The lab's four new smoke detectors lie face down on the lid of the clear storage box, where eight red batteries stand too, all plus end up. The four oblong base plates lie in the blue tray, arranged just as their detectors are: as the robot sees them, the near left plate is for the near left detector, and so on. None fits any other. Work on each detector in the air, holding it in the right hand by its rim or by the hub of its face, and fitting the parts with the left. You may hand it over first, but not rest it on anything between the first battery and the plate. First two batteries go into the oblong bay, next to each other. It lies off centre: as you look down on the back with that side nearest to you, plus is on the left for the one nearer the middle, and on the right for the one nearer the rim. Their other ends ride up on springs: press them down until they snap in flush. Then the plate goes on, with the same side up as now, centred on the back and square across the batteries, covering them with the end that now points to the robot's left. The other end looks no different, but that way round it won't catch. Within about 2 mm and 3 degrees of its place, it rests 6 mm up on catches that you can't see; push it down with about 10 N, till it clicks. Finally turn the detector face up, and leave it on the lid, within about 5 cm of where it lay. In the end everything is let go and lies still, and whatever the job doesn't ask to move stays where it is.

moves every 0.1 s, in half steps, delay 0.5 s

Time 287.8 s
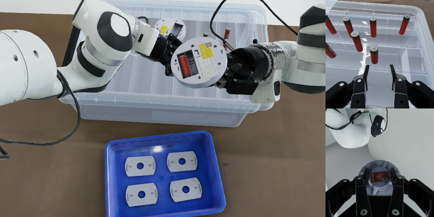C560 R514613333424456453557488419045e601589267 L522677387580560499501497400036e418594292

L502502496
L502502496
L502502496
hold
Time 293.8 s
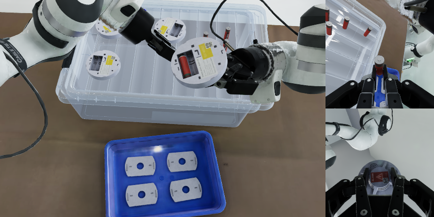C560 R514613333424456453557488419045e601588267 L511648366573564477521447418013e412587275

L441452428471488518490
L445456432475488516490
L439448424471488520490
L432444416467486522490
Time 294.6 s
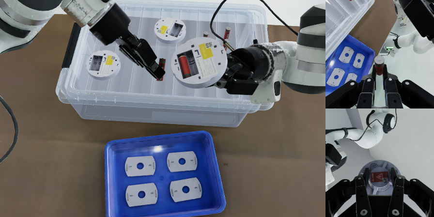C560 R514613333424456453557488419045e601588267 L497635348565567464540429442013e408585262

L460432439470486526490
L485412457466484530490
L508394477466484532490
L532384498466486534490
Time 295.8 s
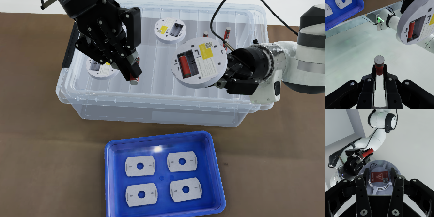C560 R514613333424456453557488419045e601588267 L491601326546569444582443498013e409585265

L535494512489500517490
L529494510491500513490
L525494508493502511490
L519496509495502508490
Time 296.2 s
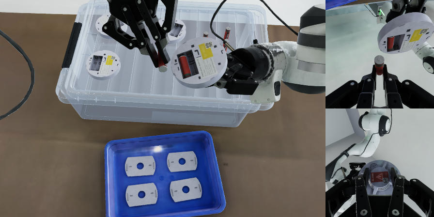C560 R514613333424456453557488419045e601588267 L501599329540566436589455510013e413588279

L519496507497502508490
L519496507497502508490
L520498505495502508490
L516498505496504506490
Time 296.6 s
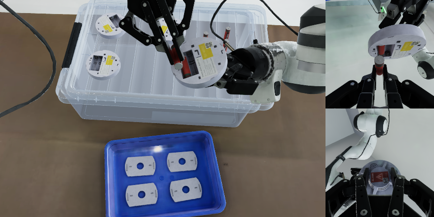C560 R514613333424456453557488419045e601588267 L507599330537564433592464516013e416591287

L512498505498504504490
L506496506
L504496504
L502494502
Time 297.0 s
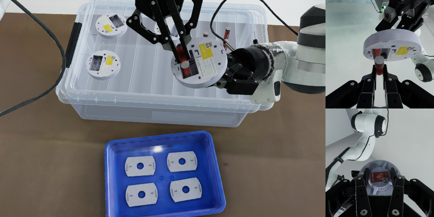C560 R514613333424456453557488419045e601588267 L509600331535564432593469519013e418593291

L502496500
L504496500
L504498502
hold
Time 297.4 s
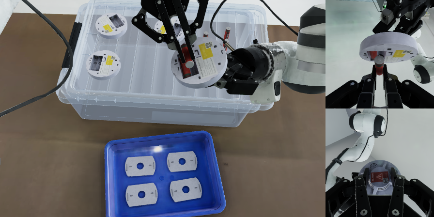C560 R514613333424456453557488419045e601588267 L511600331534564431594471520013e420595293

hold
hold
hold
hold
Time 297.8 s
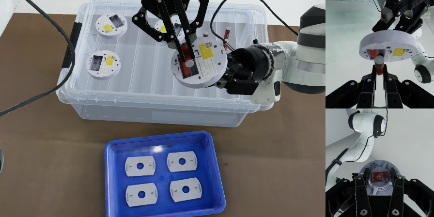C560 R514613333424456453557488419045e601588267 L511599331533564431594471518013e421596295

hold
hold
hold
L502506494
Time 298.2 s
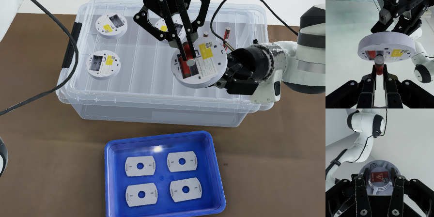C560 R514613333424456453557488419045e601588267 L511599332532564430594471517013e421596296

L503512490
L505516490
L505522492
L506520494
L506518498
L504514502
L502512504
L502510506
L503508508
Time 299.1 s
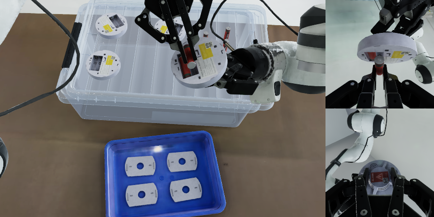C560 R514613333424456453557488419045e601588267 L512601331531564430595473517013e421596296

L503508508
L503508508
L503508508
L503506508
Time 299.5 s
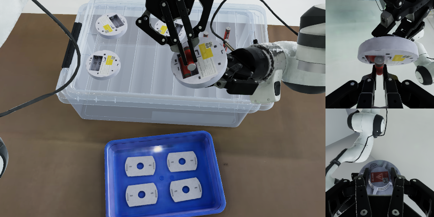C560 R514613333424456453557488419045e601588267 L512602331531564429595473517013e421596296

L502506506502500496514
L500506504502500496513
L498504502502500496513
L496502500500500498505
L494500496
L496496494
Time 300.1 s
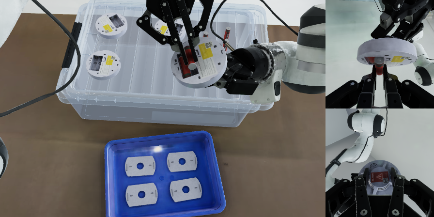C560 R514613333423456453557487419045e601588267 L512602332531564430595473518013e421596296

L498496494
L498496494
L500498496
hold
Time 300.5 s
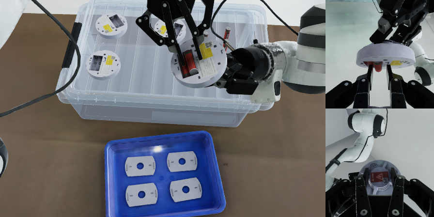C560 R514613333423456453557487419045e601588267 L513603333533564430594471517026e421596296

hold
L498488498
L496476494
L497474482
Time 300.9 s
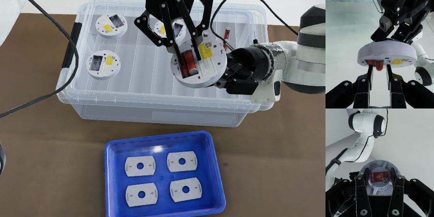C560 R514613333423456453557487419045e601588267 L512603332532564431594471517026e421596295

L496472472
L498478470
L498486472
L501494480496500500474
L503498486496500500474
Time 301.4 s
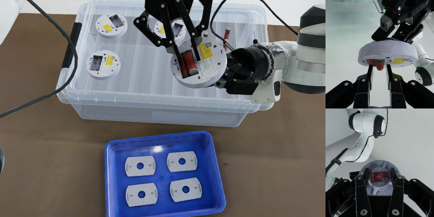C560 R514613333423456453557488419045e601588267 L512602332532564431594471517026e421595294

L505502492496500500475
L508506495496500498491
L510510497
L512512497
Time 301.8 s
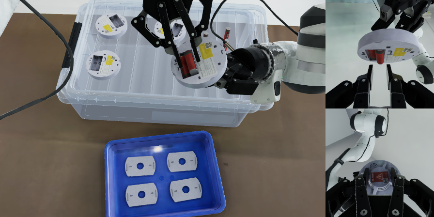C560 R514613333424456453557488419045e601588267 L511600329532565432594471517026e420594292

L510508497
L510512499
L512516499
L514518499
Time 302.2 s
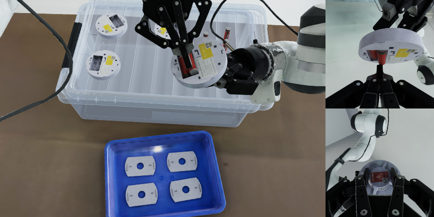C560 R514613333424456453557488419045e601588267 L511601328532565431594472517000e420594291

L514520501
L514518501
R500496502 L512516501
L510508499
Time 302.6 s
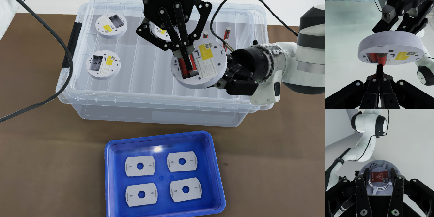C560 R514613333423456453557487419045e601588267 L512602328532565431594471517000e419593290

L510506499
L510506499
L510506499
L508506499
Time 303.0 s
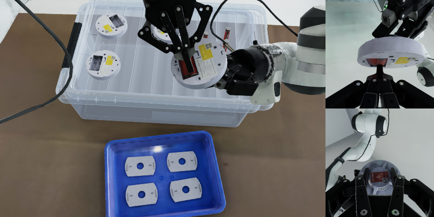C560 R514613333423456453557487419045e601588267 L512604328532564430594471517000e419593290

L508506499
L508506497
L508506497
L508506497
L508506497
L508506497
L504496498
L502488496
L492470495498498502500
L481452493498494502500
R498504500 L459450491498484504500
R498508498 L439448488497472508500
R500512500 L417460484495460510500
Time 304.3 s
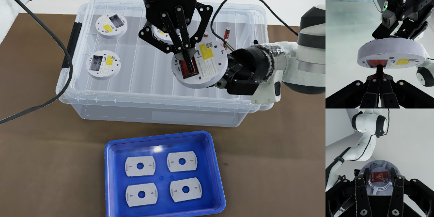C560 R515613333423456453557488419045e601588267 L512604328533564431594470517000e419593290

R500514500 L404476477493450511500
R500514504 L404502469493446511500
R501512508 L407524464491446509500
R501510508 L431526465492456507500
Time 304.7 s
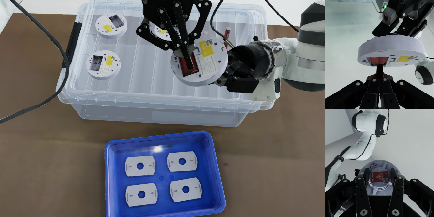C560 R514611333424456452557489419045e601588267 L510600329536565433593470521000e417591285

R501508516 L442538466490460505540
R500508522 L448546470490462505540
R500508528 L448550473490462503540
R498506534 L444554474490460503540
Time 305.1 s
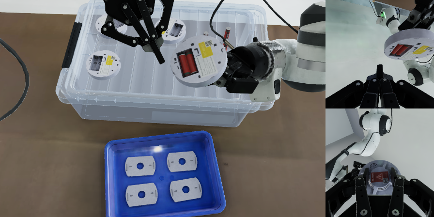C560 R514612333424456452557489419045e601588267 L498599329546566440588474539000e411587273

R499504542 L442554474490460505540
R499504544 L446550472490462505535
R499504548 L462556471490458507522
R499504550 L478562471491456509509
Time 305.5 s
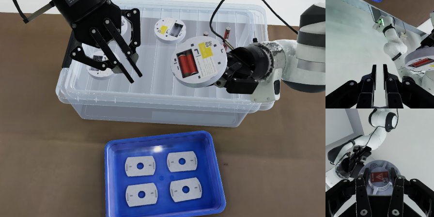C560 R514612333424456453557488419045e601589267 L488607326554566448580478556021e406585255

R501504546 L492550474493462509500
R501504546 L516550473493462509500
R501504544 L536552473493462511500
R499504544 L547552477493464511500
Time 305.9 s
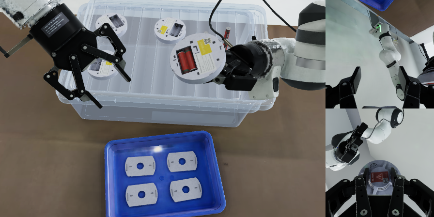C560 R514613335424456453557488419045e601589269 L479618325561566456569482570071e405586241

R499504544 L553556476493464513500
R499504546 L553556476495462514500
R499504544 L553552478495464514500
R501504546 L553552476495464514500
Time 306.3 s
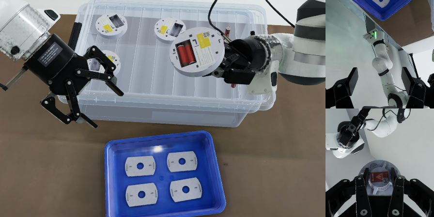C560 R514613339424456453557488419045e601590272 L476630322565568466556487582076e405589230

R501506546 L555552478495464514500
R501506546 L553550478495464514500
R499506546 L555550478497464514500
R499506546 L557550478497464516500
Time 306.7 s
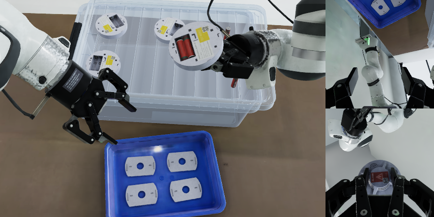C560 R513613342424456453557488419045e601591275 L483643320565572475543493590076e407593221

R499504546 L559548478497466514500
R499504544 L561550478497466514500
R501504544 L563550478497466514500
R501506544 L563548478497466514500
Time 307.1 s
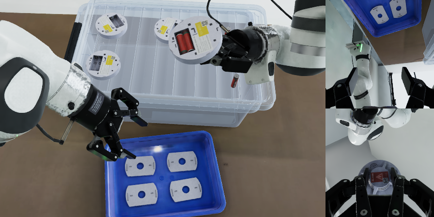C560 R513613346424456453557488419045e601593278 L489655318562577484528498596076e410597214

R501506540 L565550478499466512500
R500506536 L568550475499468512500
R500506532 L566548475499470510500
R500504528 L567552477498476506500
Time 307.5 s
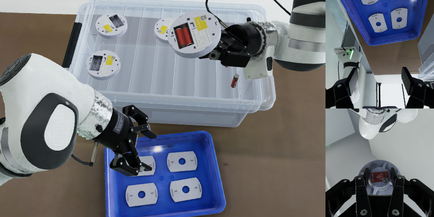C560 R513613350424456453557488419045e601594281 L495669316556583495509500600076e413602208

R502504524 L565556480498480504500
R502504522 L561552482496484502500
R502504522 L561556482494490498500
R502504522 L565562484494496496500
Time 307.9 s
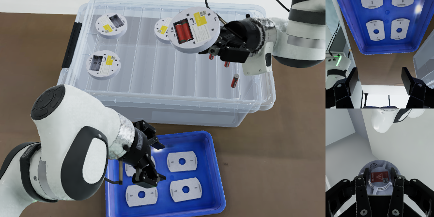C560 R513613352424456453557488419045e601595283 L500680315550587503494500600076e417605206

R501504518 L567556481492500495500
R501504514 L573562479489504493500
R501502508 L577564479489506491500
L581560476487508489500
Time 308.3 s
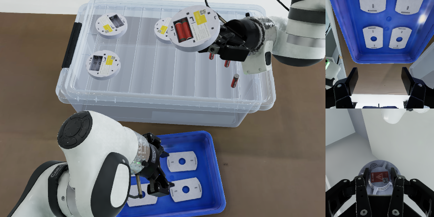C560 R513613353424456453557488419045e601596284 L503691315544589510484497599076e421607204

L582552474487508489500
R500498496 L586538474487508489500
R500498496 L590526474487508487500
R500498496 L590516472487508487500
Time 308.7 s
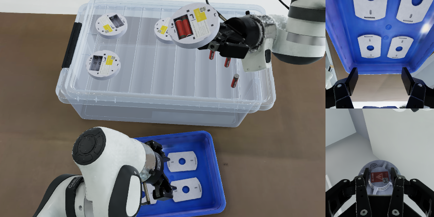C560 R513613355423456453557488419045e601597285 L504703316542590514480494598076e427608206

R500498496 L588508472487508485500
R500498496 L586500470489508485500
R500498496 L586496470489508485500
R500498496 L586496468489508485500
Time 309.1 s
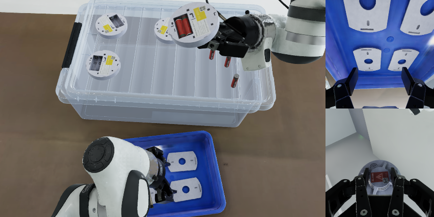C560 R513614356424456453557488419045e601597286 L505715317540591514479494598076e433606212

R500498496 L586496468489508485500
R500498496 L586496468489508485500
R500498496 L584492468489508485500
R500498496 L584484468487508485500
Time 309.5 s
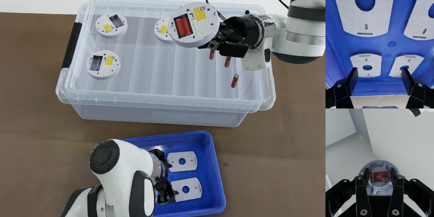C560 R513614356424456453557488419045e601597286 L506720317540591514479494598076e437605215

R500498496 L584480468487508485500
R500498496 L584476466487508483500
R500498496 L582476466487508483500
R500498496 L582478464489508485500
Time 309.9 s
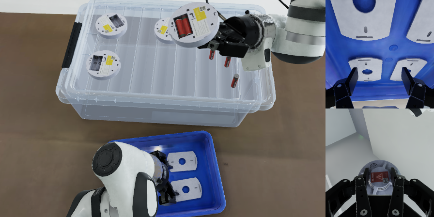C560 R513614356424456453557488419045e601597286 L507723317539591514480494598076e438606216

R500500496 L572480469489508487500
L553484478491506489500
L529490488493504492500
L510496495
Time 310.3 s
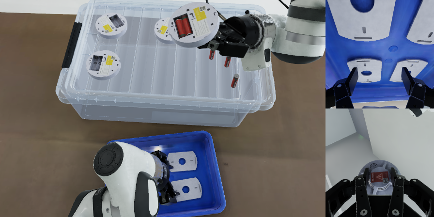C560 R513613356424456453557488419045e601597286 L508723317540591514480494598076e439605218

hold
L496502498
L494502498
L494502500
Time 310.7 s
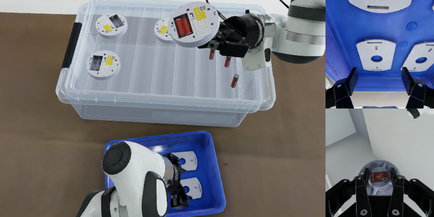C560 R513613356424456453557488419045e601597285 L517720314546588508483500598076e439603221

L494502500
L494502500
L494502500
L494502500
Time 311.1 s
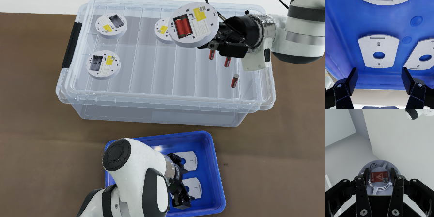C560 R513613356424456453557487419045e601597285 L518720313547588507483502599076e439602222

L494502500
L494502500
L496500500
hold
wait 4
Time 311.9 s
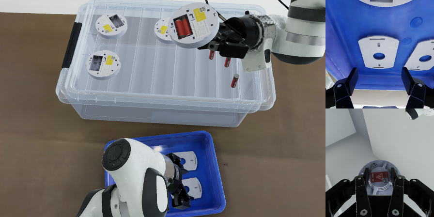C560 R513613355424456453557487419045e601597285 L517720313547588507483501599076e439602222

hold
hold
hold
hold
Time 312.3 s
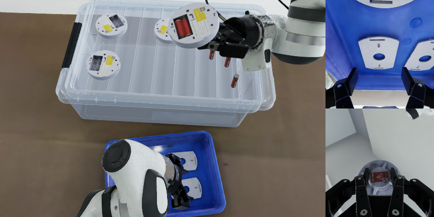C560 R513613355424456453557487419045e601597285 L517720313546588507484500599076e439603221

L500504500
L500510498
L502520498
L502530498
L502536500
L500536506
L501528512
